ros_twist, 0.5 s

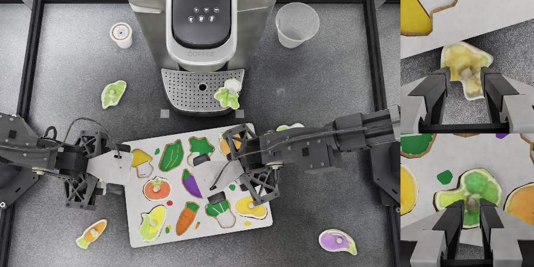R -23 -72 29, -1 16 -99, 91 40 5, 13. L -33 207 21, -3 -24 -97, -99 11 0, 28. Camera -138 -1 792, 25 1 -97, 0 -100 -1

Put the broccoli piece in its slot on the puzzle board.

right_twist: {linear: {x: 0.003, y: 0.000, z: 0.006}, angular: {x: 0.07, y: 0.03, z: -0.03}}
right_gripper: {position: 0.029}
left_twist: {linear: {x: 0.000, y: 0.000, z: 0.000}, angular: {x: 0.00, y: 0.00, z: 0.00}}
left_gripper: {position: 0.028}
